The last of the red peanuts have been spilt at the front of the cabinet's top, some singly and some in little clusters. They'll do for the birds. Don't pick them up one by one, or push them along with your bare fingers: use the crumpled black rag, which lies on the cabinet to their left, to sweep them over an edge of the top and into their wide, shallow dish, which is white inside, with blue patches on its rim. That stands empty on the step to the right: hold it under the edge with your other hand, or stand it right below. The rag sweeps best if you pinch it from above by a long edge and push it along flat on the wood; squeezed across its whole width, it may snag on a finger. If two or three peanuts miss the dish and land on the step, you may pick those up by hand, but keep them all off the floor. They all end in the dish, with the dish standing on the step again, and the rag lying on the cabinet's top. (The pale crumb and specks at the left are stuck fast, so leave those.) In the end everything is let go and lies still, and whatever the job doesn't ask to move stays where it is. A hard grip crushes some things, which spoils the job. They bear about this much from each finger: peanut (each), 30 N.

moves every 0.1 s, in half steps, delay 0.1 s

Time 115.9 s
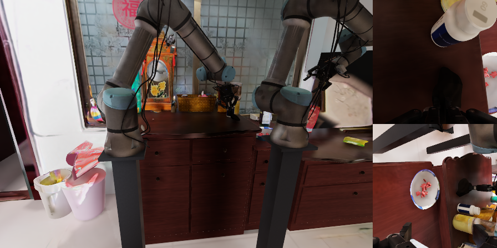C517 R680531535426567506433426506088 L570570532529596499596471497009

L517504497
L516502496
L514502497
L514502497
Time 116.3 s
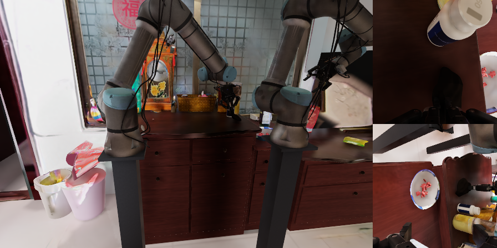C517 R680531535426567506433426506088 L572570532529596499596471497009

L513502499
L511502497
L511502497
L511504497
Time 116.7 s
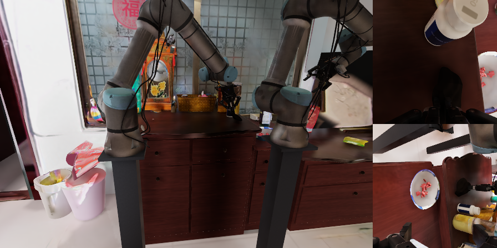C517 R680531535426567506433426506088 L573570532529596499596471497009

L511504497
L511504497
L511502497
L511502497
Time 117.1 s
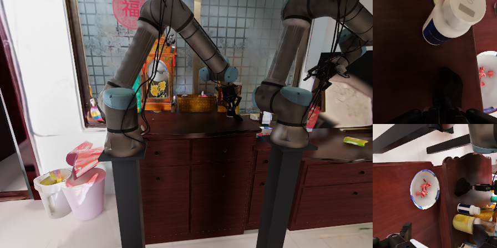C517 R680531535426567506433426506088 L574570531529596499596471497009

L510502499
L510502499
L508502500
L506502500
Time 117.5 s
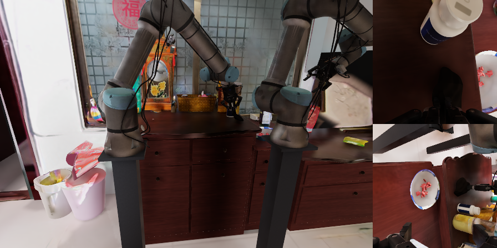C517 R680531535426567506433426506088 L575570531529596499596471497009

L506502500
L504502499
L503502500
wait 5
L500512500
L500524500
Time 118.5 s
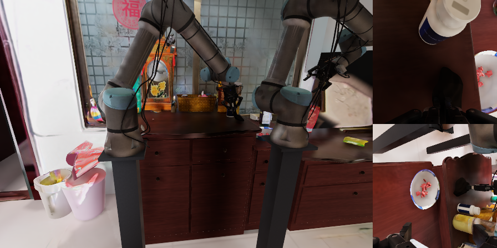C517 R680531535426567506433426506088 L575570531529596499596471497009

L500534500
L499544499
L499544499
L499532499500500500531
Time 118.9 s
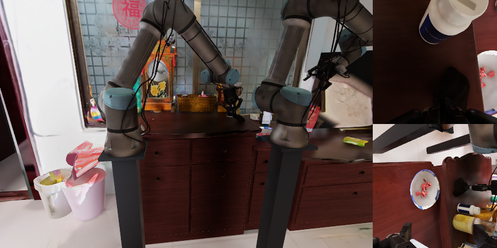C517 R680531535426567506433426506088 L575574531529596499596471497009

L497520500500500500531
L496506499500500500531
L496496499500500500531
L490476498500500500534
